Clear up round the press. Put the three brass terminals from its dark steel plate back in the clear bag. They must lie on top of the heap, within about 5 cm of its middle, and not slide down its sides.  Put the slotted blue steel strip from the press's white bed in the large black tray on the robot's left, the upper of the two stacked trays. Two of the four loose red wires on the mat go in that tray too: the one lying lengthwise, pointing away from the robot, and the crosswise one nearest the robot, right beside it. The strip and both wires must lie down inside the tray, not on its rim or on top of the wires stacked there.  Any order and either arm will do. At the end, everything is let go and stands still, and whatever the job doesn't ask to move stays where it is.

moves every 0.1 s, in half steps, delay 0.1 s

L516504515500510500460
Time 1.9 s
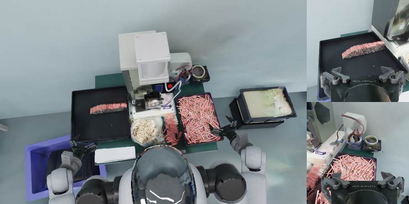C568 R577779341470556577593497538102e588742194 L409780317512559580599500484102e423733171

L532508528498520502460
L551512545497530504460
L566516555495538503460e365492569
L575518563495544503460e346482596
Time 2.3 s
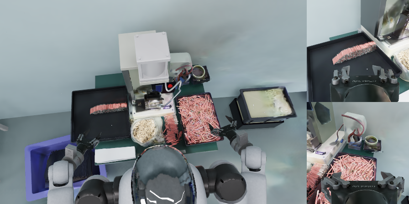C568 R577779341470556577593497538102e588742194 L418781324525560576595501468054e410734178

L573520565495546505463
L574520567495546505478
L574520567495544505490
L573522565495544503500e389446670
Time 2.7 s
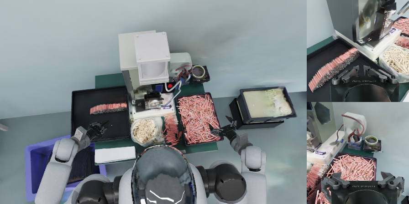C568 R577779341470556577593497538102e588742194 L435785338547563562578503438012e382731203

L570522566495546503500e414448678
L560528567494544509500
L568524570495544507500
L575518575495546505500e536576662
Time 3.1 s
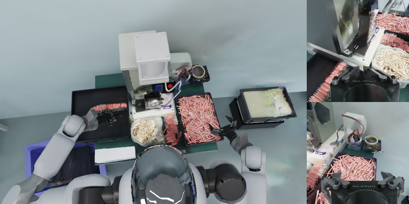C568 R577779341470556577593497538102e588742194 L451789350563567541553502415011e369729237

L573516577495544503500
L556522564495532503500
L546528550496524501500
L534536530498514502500
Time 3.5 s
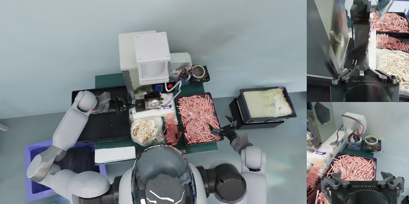C568 R577779341470556577593497538102e588742194 L466792363570569519526501403011e378741265

L523540520
L511526508
L504506503
hold
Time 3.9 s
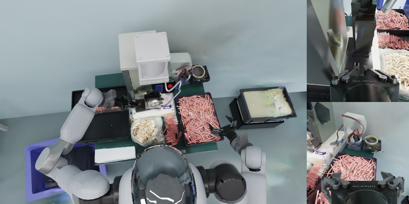C568 R577779341470556577593497538102e588742194 L471798366570570515522500402011e383744272

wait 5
L501506506
L504514513500502500500
L509516510
L508514503
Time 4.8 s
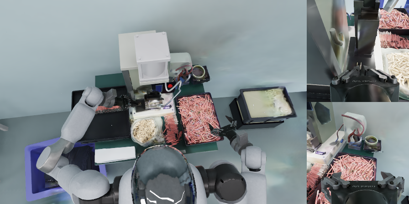C568 R577779341470556577593497538102e588742194 L471799368570570516521500402011e384744273

L504512501
L504512499
L502508498
L505506497
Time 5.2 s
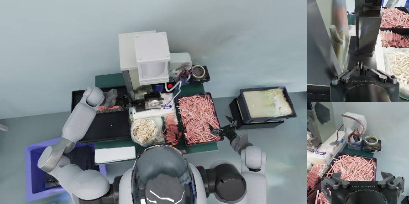C568 R577779341470556577593497538102e588742194 L471801368570570516521500402011e385745274

L504504499
L502504498
L502504498
L502504498
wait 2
L500502498500500500489
L500502498500500500489
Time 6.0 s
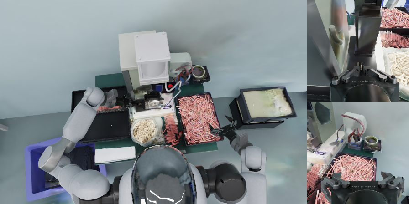C568 R577779341470556577593497538102e588742194 L472801368570569515521500402011e385745274

L500502498500500500495
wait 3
L496490499
L494476497
L488464498
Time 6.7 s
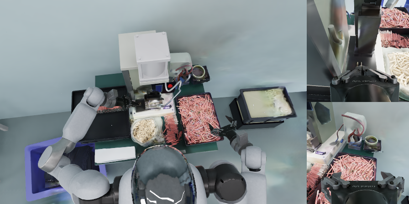C568 R577779341470556577593497538102e588742194 L472801368570570515521500402003e384745274

L484454499
L488468502
L495484503
L502492500
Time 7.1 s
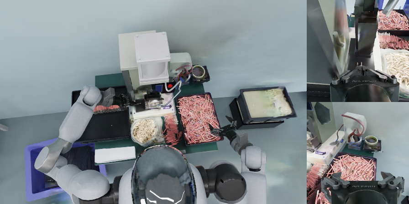C568 R577779341470556577593497538102e588742194 L469796367570570515521500402003e382743273

L502492500
L500492500
L500492502
L500494502
L500496502
hold
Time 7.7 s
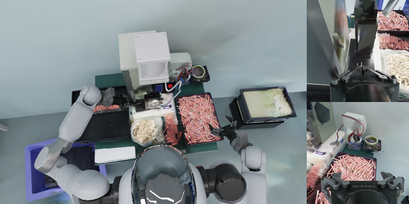C568 R577779341470556577593497538102e588742194 L469795367570570515521500402003e382743272

hold
L508498473500496500497
L517498446500494500497
L530502414500490500497
L537500399500486500497
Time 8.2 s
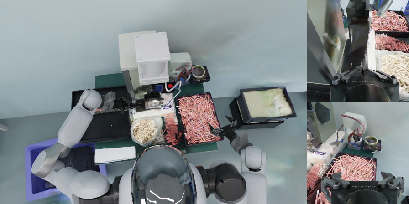C568 R577779341470556577593497538102e588742194 L471795361569570519526500403003e380742265

L543498385500478500497
L543494385502470498497
L545496388500466498497
L541496397500464500497
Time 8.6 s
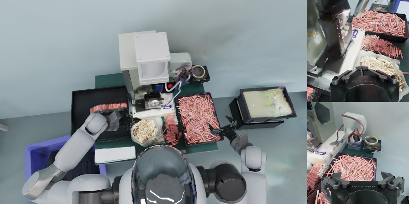C568 R577779341470556577593497538102e588742194 L477796340563570533546500411003e375741244

L529518432500480498497e480462458
L517546460500494500497
L502544490
L501530496
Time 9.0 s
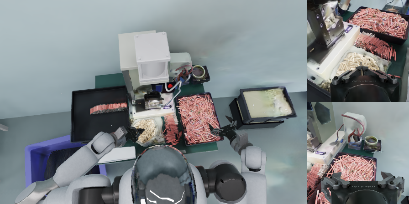C568 R577779341470556577593497538102e588742194 L481800329558570542558501418003e373737234

L500514502500500500514e489486516
L502508498498500500511e487480520
L497502504500500500508
L500502502
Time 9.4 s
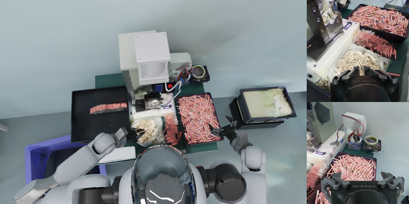C568 R577779341470556577593497538102e588742194 L482803329559570541558500418012e372736236

L498504502
hold
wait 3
L497474506
L496448510502502500500
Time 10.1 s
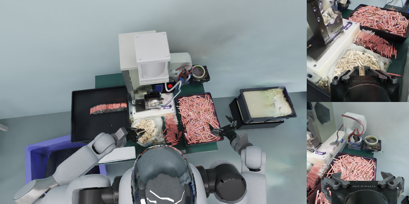C568 R577779341470556577593497538102e588742194 L481803329559570541558499419013e372735237

L486444548504510501500
L477460577504516503500e491488567
L460482605505514505500e495492578
L459494603504516503500
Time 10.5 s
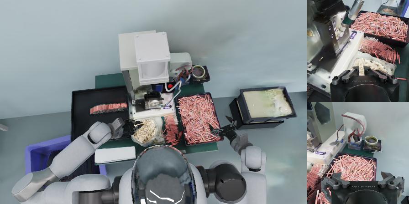C568 R577779341470556577593497538102e588742194 L479794339561569537551502414013e371733245

L458498607504516503500
L458500609504514503500
L468506598502512500500
L474512587502510502500
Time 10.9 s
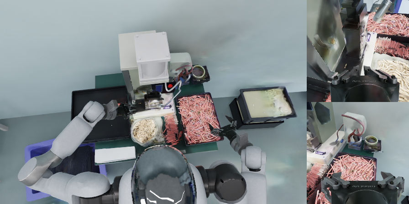C568 R577779341470556577593497538102e588742194 L472793360565569531539505408013e373735260

L493526558500506502500
L507536534
L511526510
L503506505
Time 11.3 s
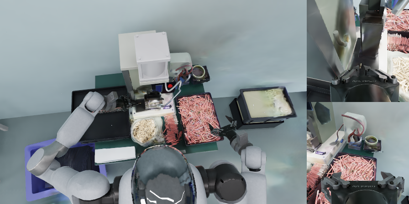C568 R577779341470556577593497538102e588742194 L471798370566570529535505407013e377738269

L501496504
L502498502
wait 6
L504504503
L505510505502502498500
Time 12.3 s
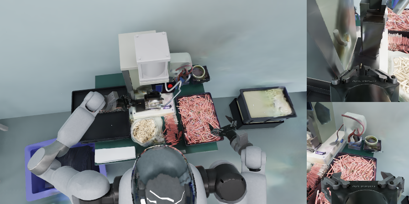C568 R577779341470556577593497538102e588742194 L471798370566570529535505407013e378738270

L506514503
L504516501
L505516497
L503514496
